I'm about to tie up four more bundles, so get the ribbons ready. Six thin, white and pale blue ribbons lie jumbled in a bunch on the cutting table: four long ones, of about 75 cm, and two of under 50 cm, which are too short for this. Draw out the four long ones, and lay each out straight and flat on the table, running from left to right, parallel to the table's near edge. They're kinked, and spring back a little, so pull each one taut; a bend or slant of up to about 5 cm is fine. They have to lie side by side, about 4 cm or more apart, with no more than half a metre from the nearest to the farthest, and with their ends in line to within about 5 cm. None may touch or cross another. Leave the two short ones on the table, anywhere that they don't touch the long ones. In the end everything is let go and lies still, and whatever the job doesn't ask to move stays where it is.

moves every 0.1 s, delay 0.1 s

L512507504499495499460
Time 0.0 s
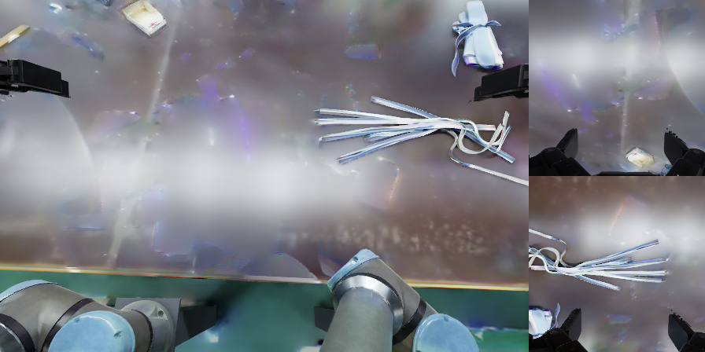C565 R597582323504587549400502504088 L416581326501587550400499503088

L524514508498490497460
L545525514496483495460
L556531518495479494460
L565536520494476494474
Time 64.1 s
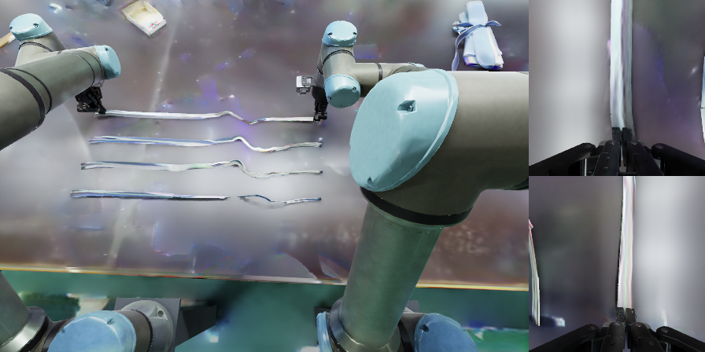C565 R549687390500600500505500600004 L364687398500600500496500400004

R500502499
hold
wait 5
R500500500500500500528 L500500500500500500528
R500500500500500500528 L500499500500500500528
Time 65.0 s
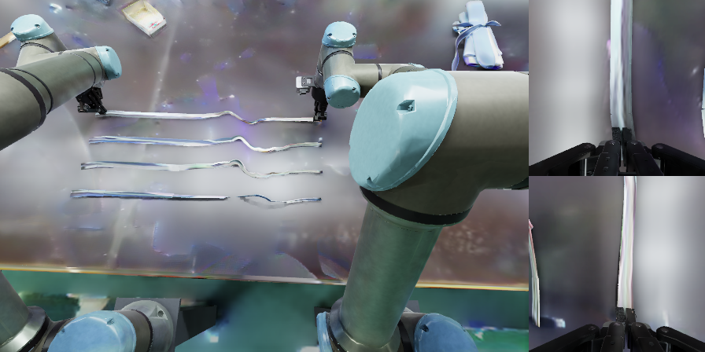C565 R549687390500600500505500600004 L364688398500600500496500400004

R500500500500500500528 L500499500500500500528
R500500500500500500516 L500499500500500500517
R498480497 L499487500500500500505
R497460495 L499474499
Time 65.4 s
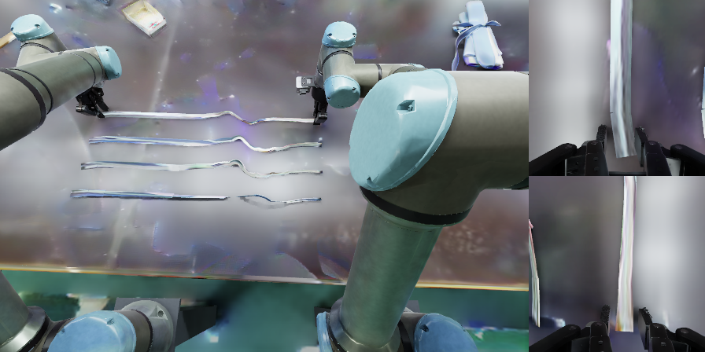C565 R549687389500600500505500600032 L364687397500600499496499400032

R488444478 L496455497
R480445463 L494446494
R469462443501499500500 L492447491
R466479436 L492455490
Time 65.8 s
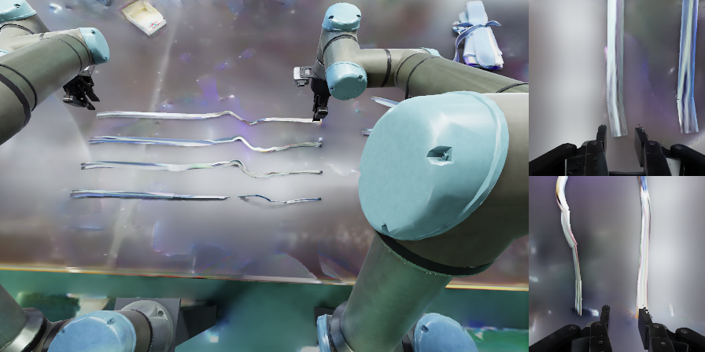C565 R544670380500600500504500600032 L363673396500600499496499400032

R463492430 L491462489
R463493431500499500500 L490464488
R463495431 L489465486
R463495431 L489466485
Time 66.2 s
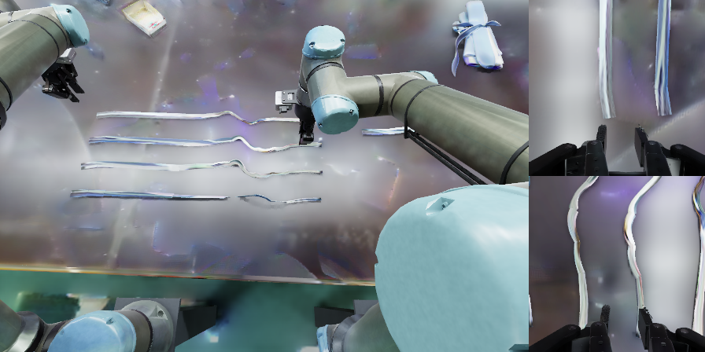C565 R530666355500600500503500600032 L360659391500600499496499400032

R463497431500499500500 L488466484
R463498431 L487467483
R468503440 L488470484
R473506449 L489473486
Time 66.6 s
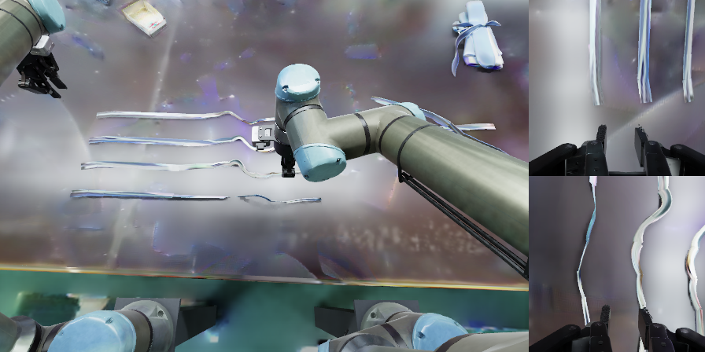C565 R517666329500600499502501600032 L356648385500600499496499400032

R485505473 L493483492
R494501489 L496491497
R500498501 L499498500
L500498500
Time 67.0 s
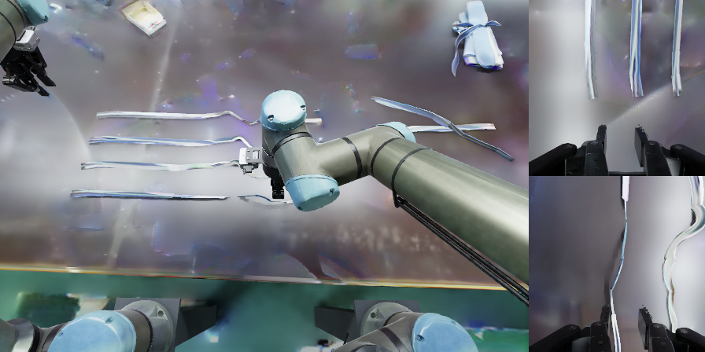C565 R512668319500600499502501600032 L354643383500600499496499400032

hold
hold
hold
hold
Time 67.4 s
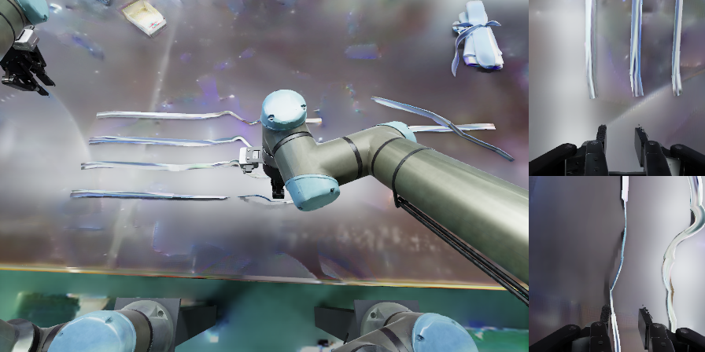C565 R512667319500600499502501600032 L354643383500600499496499400032

hold
R488509499
R476519498
R465529497
R463531497
R472530497
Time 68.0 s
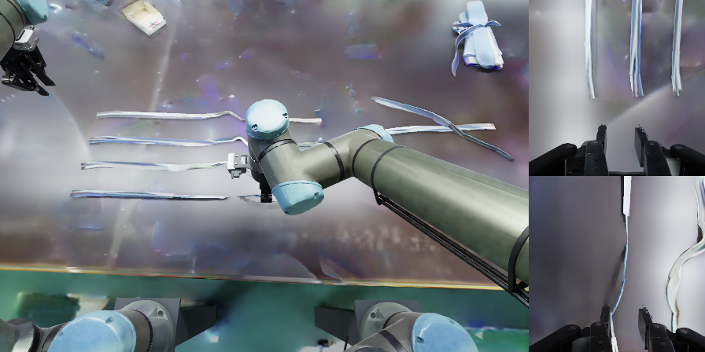C565 R503674319500600500502500600032 L354643383500600499496499400032

R483528498
R495523496
R498520492
R501513488
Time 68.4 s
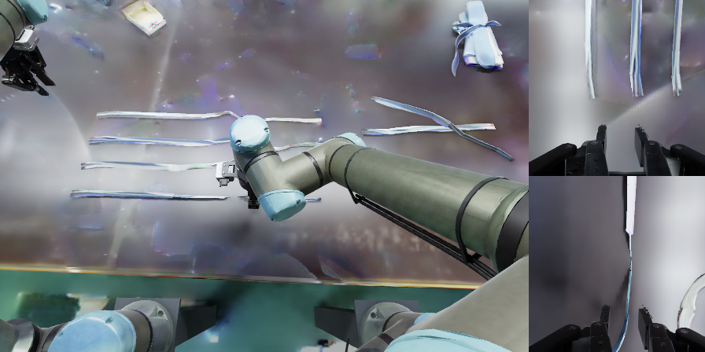C565 R497683318500600500502500600032 L354643383500600499496499400032

R500509486
R501506485
R500505486
R500504487
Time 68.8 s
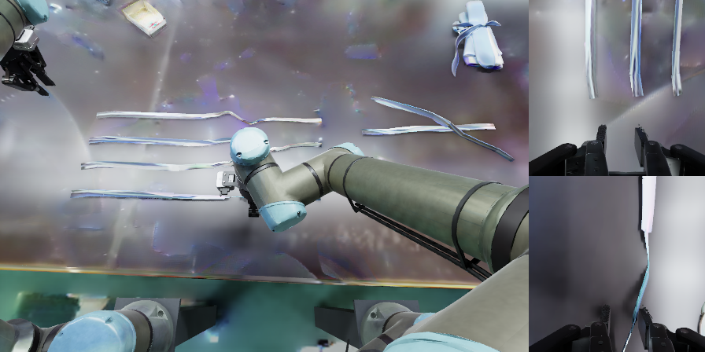C565 R497686313500600499502501600032 L354643383500600499496499400032

R500504487
R500503491
R500502496
hold
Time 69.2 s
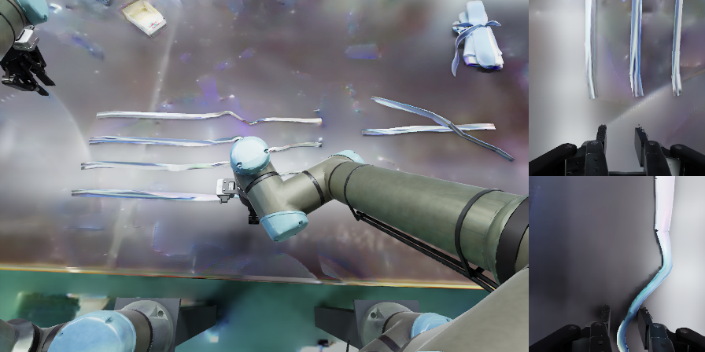C565 R497687310500600499502501600032 L354643383500600499496499400032

hold
hold
R501484500
R502468501
R513449509
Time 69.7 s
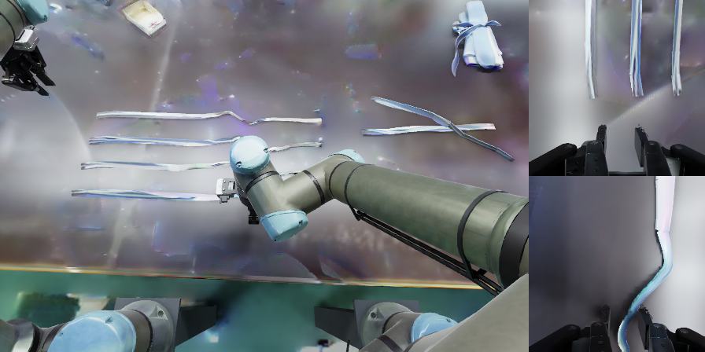C565 R497684310500600499502501600032 L354643383500600499496499400032

R523445516
R538449525
R545458529
R551465533
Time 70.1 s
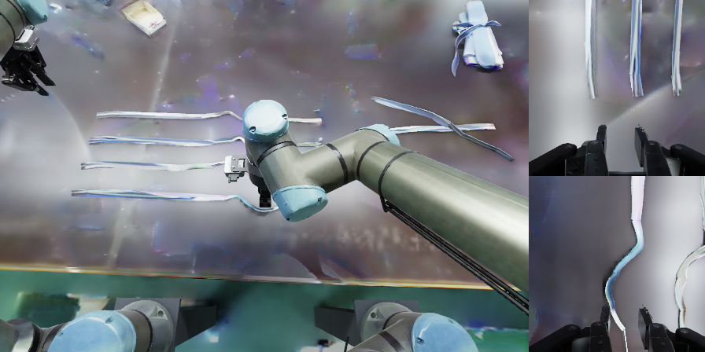C565 R507666316500600499502501600032 L354643383500600499496499400032

R551466533
R551467533
R551466533
R542472527
